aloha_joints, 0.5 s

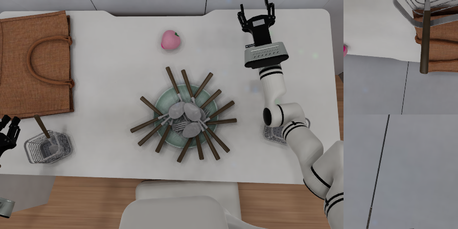R joints 40 116 -124 -22 59 -43 -18, 600 -203 180, 99 12 -5, 13 -96 24, 62. L joints 36 -100 60 84 -119 -67 261, 270 441 240, 91 -23 -33, 19 97 -15, 26. Camera 158 -9 889, 18 6 -98, -1 -100 -6
[0.630, -1.754, 1.042, 1.461, -2.085, -1.163, 4.553, 0.41, 0.695, 2.033, -2.160, -0.393, 1.029, -0.743, -0.319, 1.00]

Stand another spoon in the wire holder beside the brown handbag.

[0.619, -1.730, 1.088, 1.536, -2.033, -1.194, 4.571, 0.43, 0.695, 2.033, -2.160, -0.393, 1.029, -0.743, -0.319, 1.00]
